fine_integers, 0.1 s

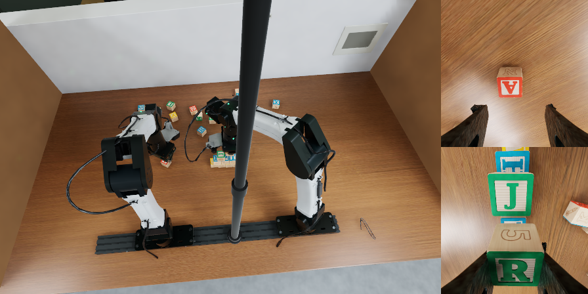R 281 -12 122, 2 1 -100, 100 -3 2, 29. L 300 252 73, -1 -1 -100, -54 -84 1, 55. Camera -172 47 920, 51 -2 -86, -8 -100 -2
28145,-1180,12222,22497,21815,394,2936,30046,25233,7261,30044,-8851,-116,5508

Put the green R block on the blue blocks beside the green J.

27890,-1347,10595,22631,21728,-77,1244,30461,25617,5688,30060,-8881,-36,5586
